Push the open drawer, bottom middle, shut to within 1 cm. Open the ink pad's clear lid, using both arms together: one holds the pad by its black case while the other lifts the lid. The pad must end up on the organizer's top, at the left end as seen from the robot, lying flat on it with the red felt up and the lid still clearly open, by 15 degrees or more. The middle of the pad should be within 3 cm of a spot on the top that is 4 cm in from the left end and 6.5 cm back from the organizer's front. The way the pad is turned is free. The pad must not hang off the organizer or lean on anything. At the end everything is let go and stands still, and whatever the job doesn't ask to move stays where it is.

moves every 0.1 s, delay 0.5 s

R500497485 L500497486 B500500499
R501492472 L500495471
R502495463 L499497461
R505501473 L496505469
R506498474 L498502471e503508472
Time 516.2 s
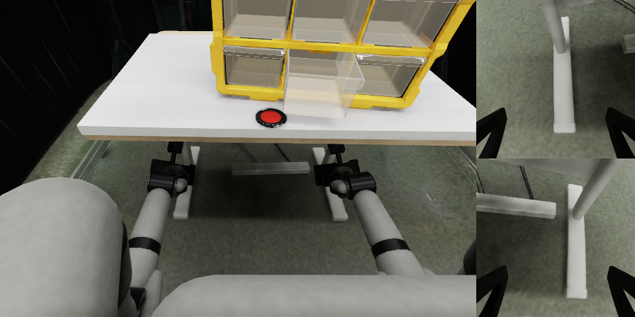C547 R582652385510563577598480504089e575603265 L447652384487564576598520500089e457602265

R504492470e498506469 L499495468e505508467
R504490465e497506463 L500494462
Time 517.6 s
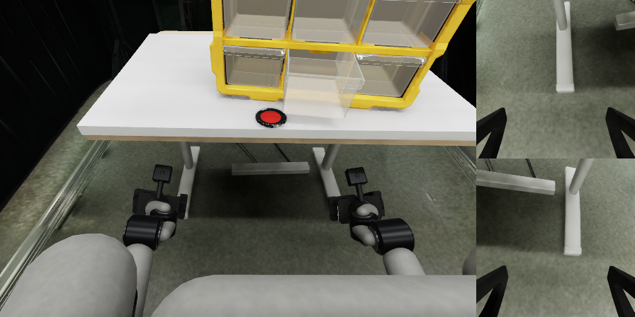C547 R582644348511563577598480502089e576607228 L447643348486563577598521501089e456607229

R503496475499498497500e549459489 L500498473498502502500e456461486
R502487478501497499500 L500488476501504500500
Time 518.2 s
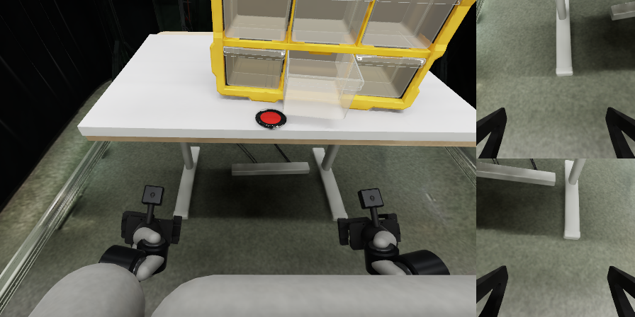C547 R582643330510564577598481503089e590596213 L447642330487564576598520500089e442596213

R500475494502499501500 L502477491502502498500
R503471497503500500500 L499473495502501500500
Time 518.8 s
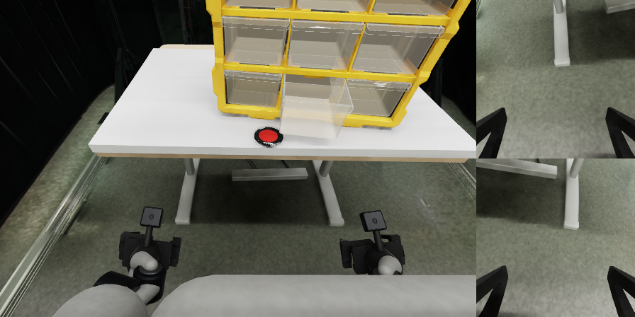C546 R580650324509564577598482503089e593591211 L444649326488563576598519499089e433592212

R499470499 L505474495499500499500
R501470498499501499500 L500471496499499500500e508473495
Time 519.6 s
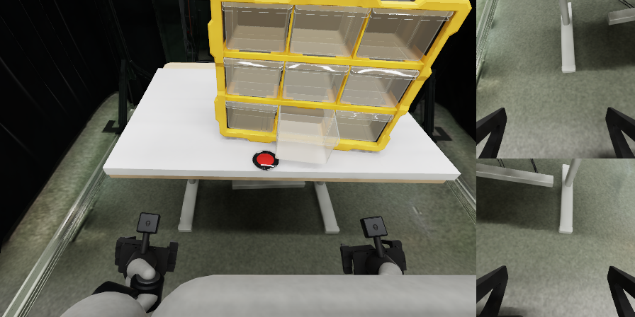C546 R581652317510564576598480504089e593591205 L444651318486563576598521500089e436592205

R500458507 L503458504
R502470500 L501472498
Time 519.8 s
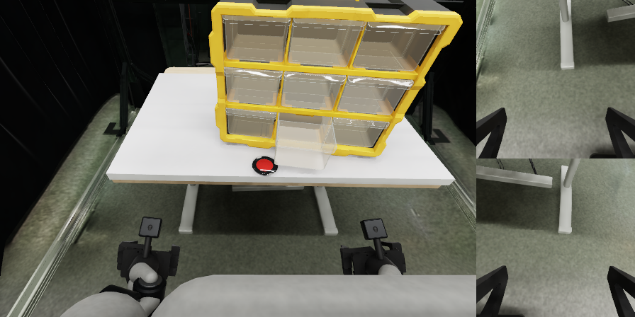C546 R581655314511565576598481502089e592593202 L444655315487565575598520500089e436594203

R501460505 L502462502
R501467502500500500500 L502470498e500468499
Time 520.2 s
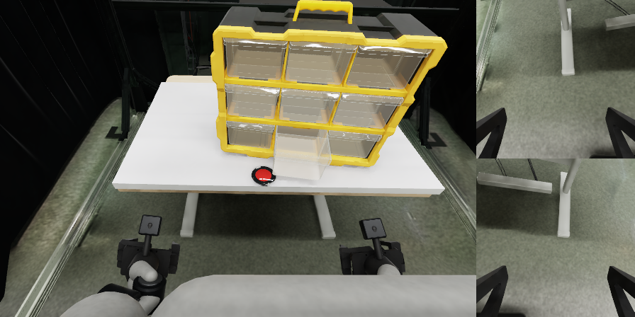C545 R581650318511564576598480503089e593588206 L445649319487564576598520500089e437589206

R501471500501500500500 L499471499e506472497
R501457506502500499500 L501457504
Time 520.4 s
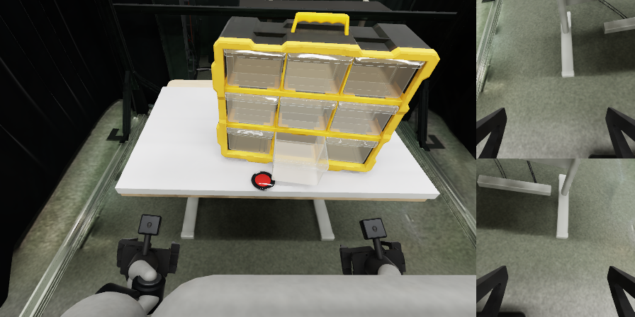C546 R579647317511564576598480502089e591585205 L444646319488564576598520499089e434586206

R502469501 L503471498
R501478500502499500500 L503482498
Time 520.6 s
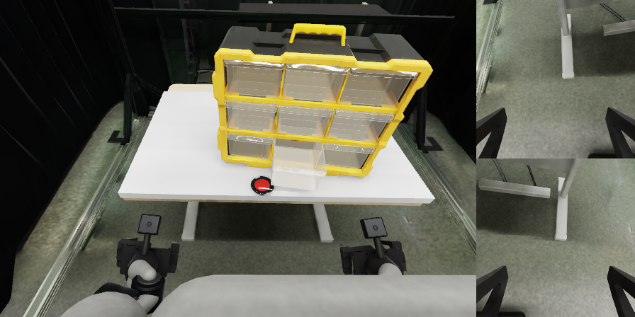C546 R580651319511564576598481502089e591590207 L444651321488564576598519499089e434590209

R500466503500500500500 L502469498
R501471500500500500500 L500471499e505473497
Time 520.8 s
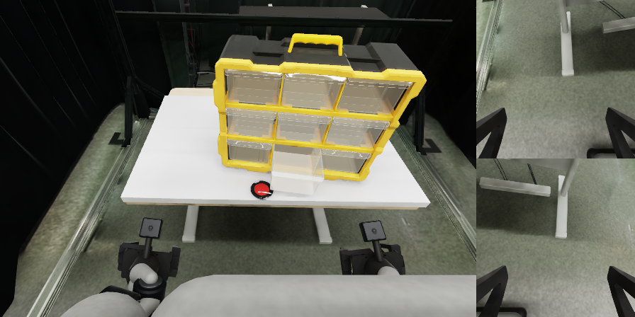C546 R581655316511565575598481503089e593591205 L446654317488565575598520499089e437592206

R500455508503500500500 L502456505
R503470501 L502473498
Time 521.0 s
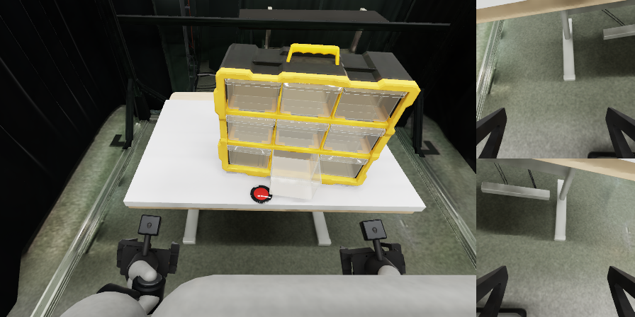C546 R581651319510565575598480503089e593588207 L445649320487564576598520500089e437589207

R501479501 L502482499
R501467503 L502471498
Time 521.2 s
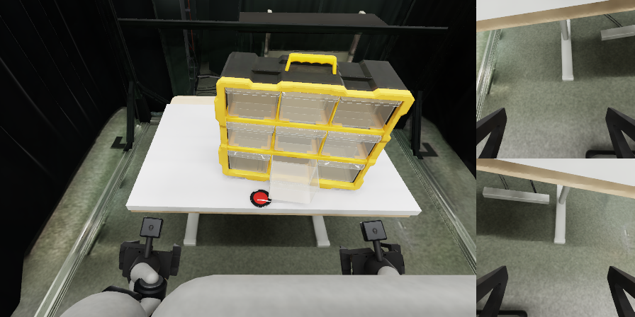C546 R580653315511565575598481503089e592589204 L445653316488565575598519499089e436590205

R501473500 L501473499e502472498
R500459504 L503460502
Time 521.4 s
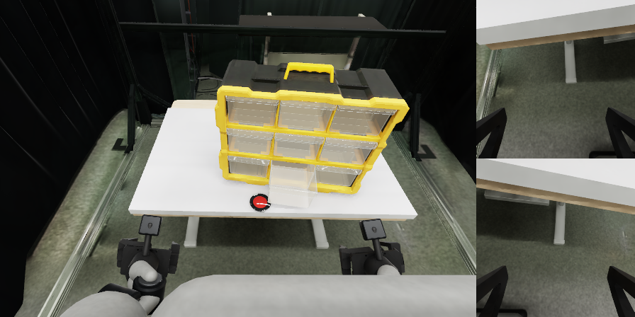C545 R583650321510564576598481503089e595587209 L447649322486564576598521500089e439588210

R501468501e501466501 L502471498
R501478499 L502481498
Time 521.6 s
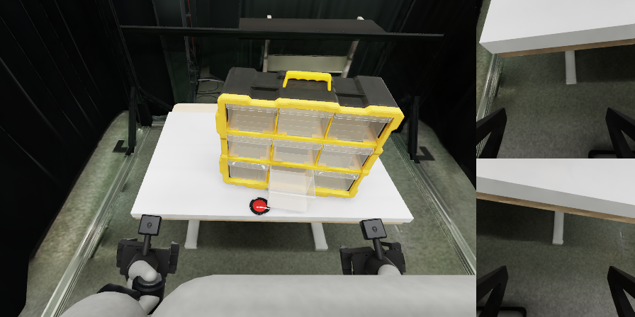C546 R582650318510564576598481503089e594588206 L446650318486564576598520500089e439589205

R500466502 L503468498e502470499
R501471500 L500471499e506472497
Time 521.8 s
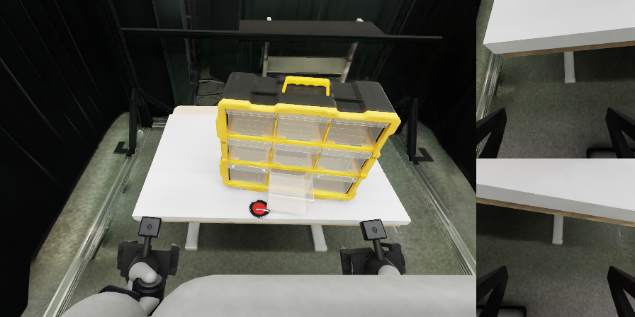C546 R581652318510565575598480503089e593589207 L445651319487564576598520500089e437590206

R496464503504499501500 L504462504503503500500
R490465503504499501500 L507464503502505498500
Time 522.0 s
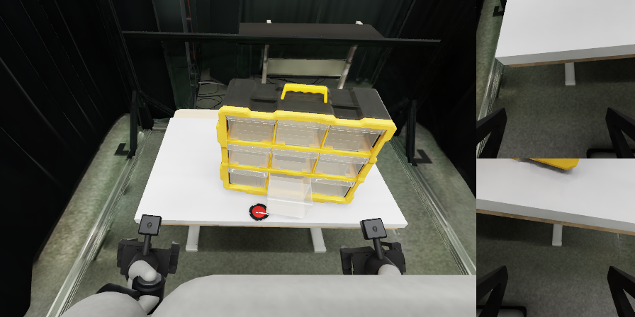C546 R581651317511565575598481503089e592589205 L445650319488564576598520499089e436590207

R492472502504499501500 L506472501502505498500
R483485504506498503482 L508480505505508496500
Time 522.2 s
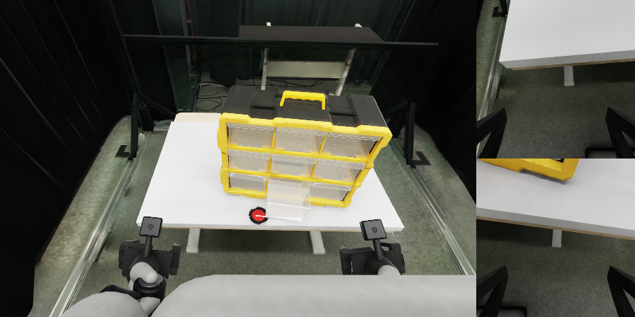C546 R583654315510565575598481503089e596591204 L449654316488565575598519499089e439592204

R473496505508497504482 L513488506505513494500
R465499508509497505477e473508497 L517489510506516493500
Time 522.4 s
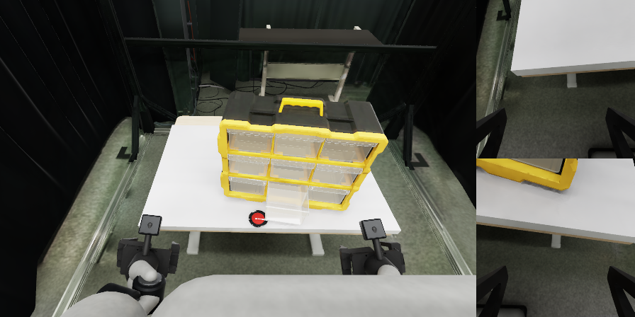C546 R580651318510565576598481503089e592589206 L445650319487564576598521500089e436589207

R468500510510498504488e467515495 L517492510507517494500e478480517
R478501507507500504494 L511497505504511495500
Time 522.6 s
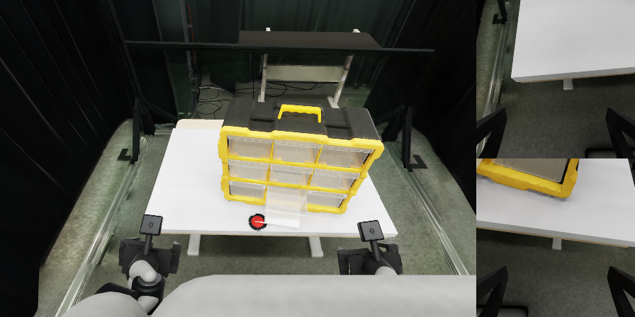C546 R580650317509563577598481503089e593588205 L448648320491563577598519496089e435587207

R479501507507499504487 L511496505504511495500
R473501510509497503486 L515493509506514493500e502501500
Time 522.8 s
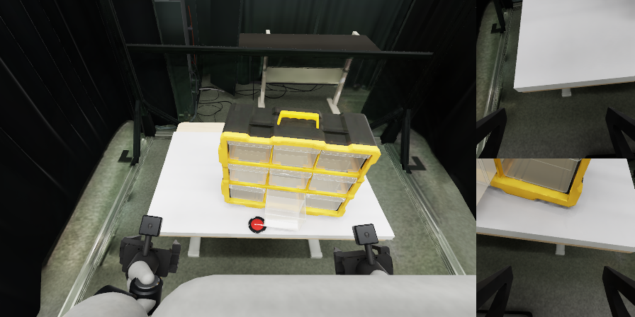C545 R578657319507561579598483505080e595593208 L449653321492560579598518496089e435590208

R476502506506497503493e477508499 L510495506504510495500e505504497
R479501507506498503487e473508498 L509492509506509496495
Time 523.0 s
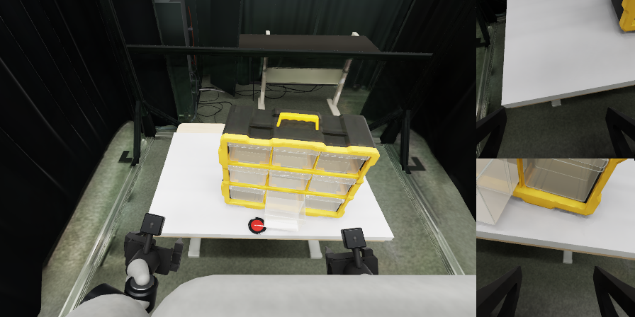C545 R569659320502555583599486507060e589596207 L453652324507555583598513483089e426584214

R474502508509499504487 L513491511508513494495
R476504504505498504492 L510494508505510496500
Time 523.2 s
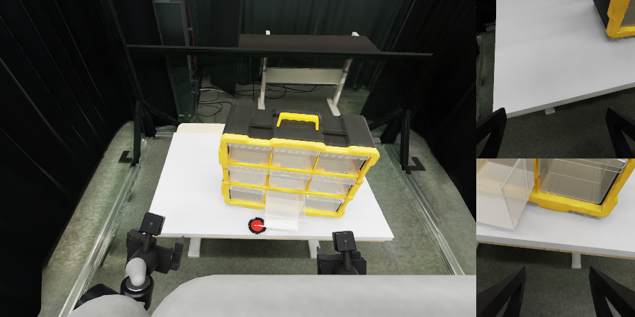C545 R564660321500552586599489506053e585599206 L455652325515552584597510476089e424583216

R480502505505498503486 L509494507504510496500
R480498509508498502486e481506506 L513494507505511495500e492495517
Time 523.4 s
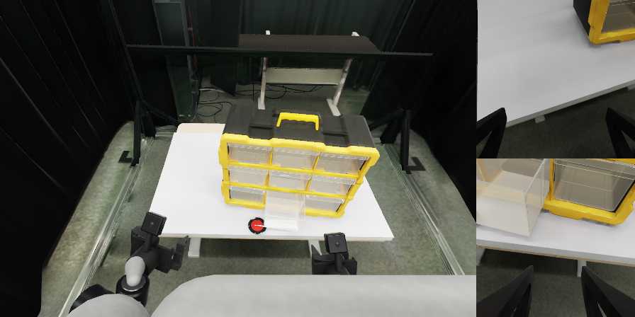C545 R558661322497548588599491508042e582600207 L458651326525549583594506468089e424583216

R475502507507498503493e477507505 L510494508506510496500e492495519
R485500504504499503500 L507494505504507498500
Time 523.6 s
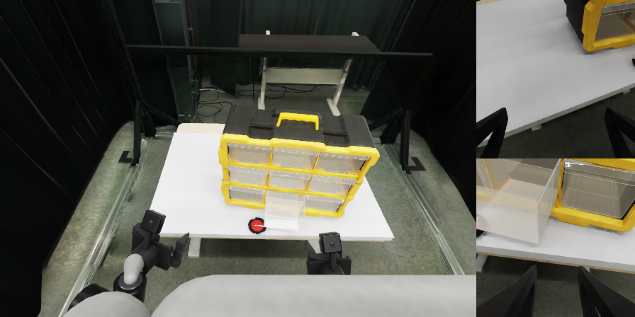C545 R554661323495543590599493509032e577602207 L459650328532544584592504462086e424583217

R488500503503498502487 L506494504503506498500
R488499504504498502487 L508497502502507498500
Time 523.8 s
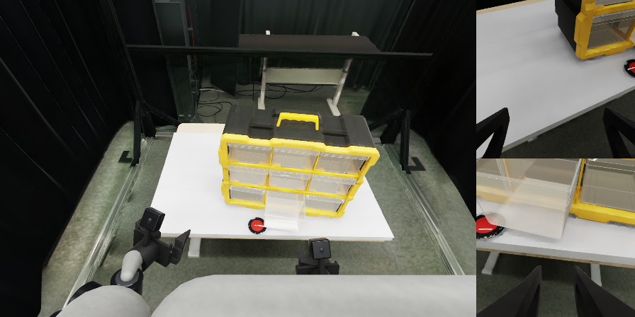C545 R549663323493541591599496510025e574603208 L461649330539540583590503456085e424584219

R486500504503498502500 L507497503503506498500e496496512
R490498505503499501500e488502502 L506495503503505498500e495495512
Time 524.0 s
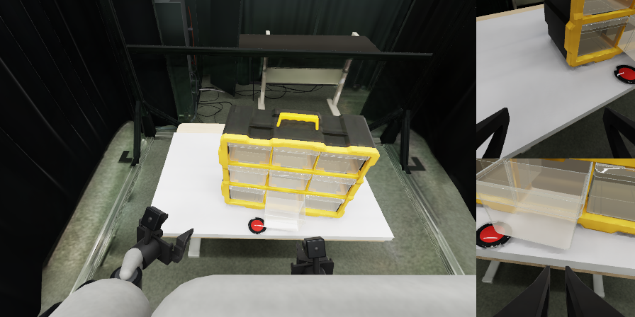C545 R545663325491536593599496511013e571605209 L463648332546536581587501451085e423584221

R491497505503499501500e488501502 L505495502502505499500
R492498503503499501500 L504496503502504499500
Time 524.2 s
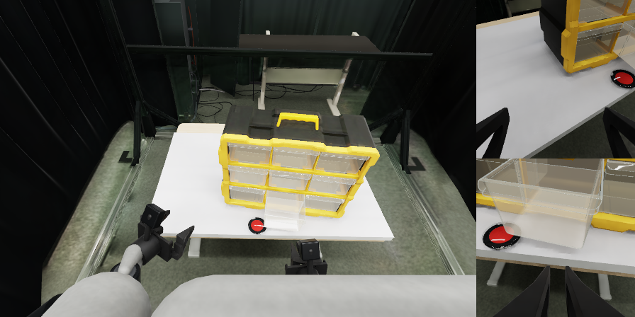C545 R542664324491534594599498511008e568606209 L464647333549533581585501447085e422583224

R493500502503498501500 L505497502502504498500
R491500502503498501500 L505498501502504498500e499498508
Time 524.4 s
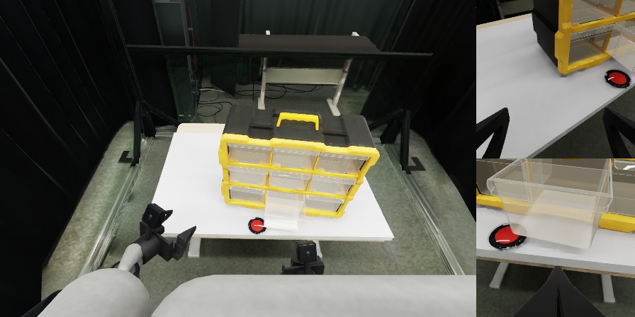C545 R539665324489532594599499512000e567606210 L465647333553531579583500444085e421583225

R492498503 L504497500502503499500e497496508
R496496504 L502496501
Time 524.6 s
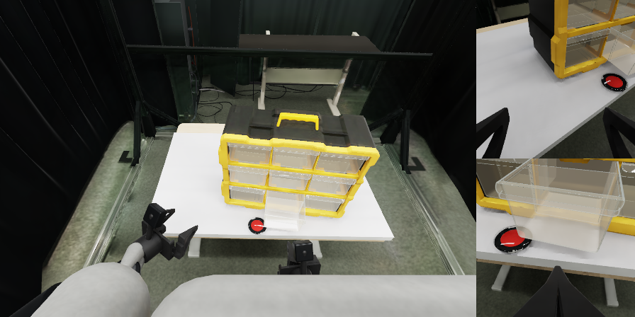C545 R537664326489531595599500512000e566607210 L466647334556529578581500442085e421583227

R499496503 L501498500
R499496502 L501498499
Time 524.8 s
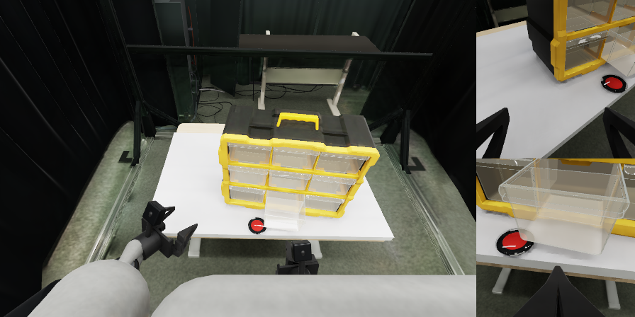C545 R536665325488529595599500512000e564607211 L466646335558528577580500440085e420583228

R499497502 L501498499
R499497502 L502499498
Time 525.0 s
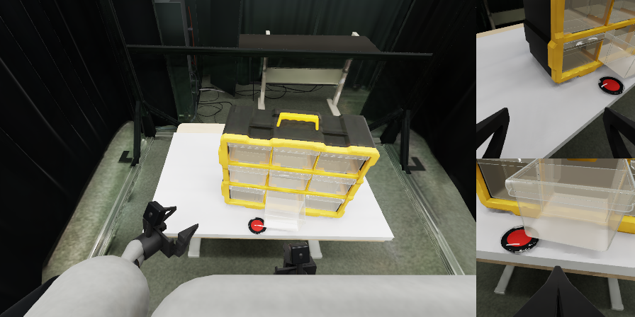C545 R535666325487529595599501513000e564607211 L467646335559526576579499439085e420583229

R499498501 L502499499
L501499499
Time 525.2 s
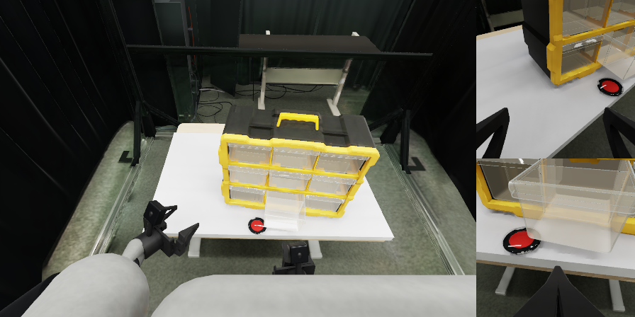C545 R534666325487528595599501513000e563607211 L467646335560526576579499438085e420583230

hold
hold
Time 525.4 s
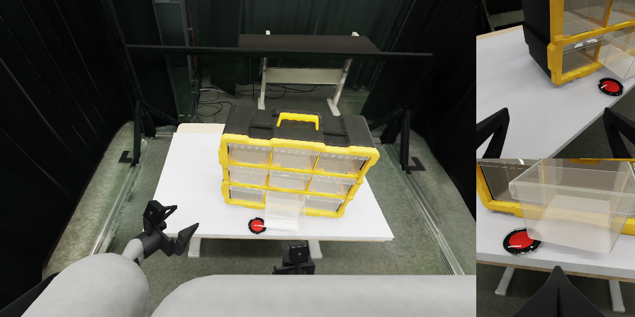C545 R534665325487528595599501513000e563607211 L467646335560526576579500438085e420583230

hold
hold
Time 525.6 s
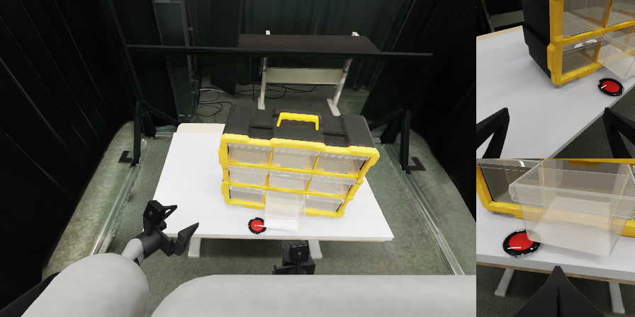C545 R534665326487527595599501513000e563607212 L467646335560526576579500438085e420583230

R497499512
R494499524500501500500
R495498533
R498498533
R502500533e484507522
R505500534e483506522
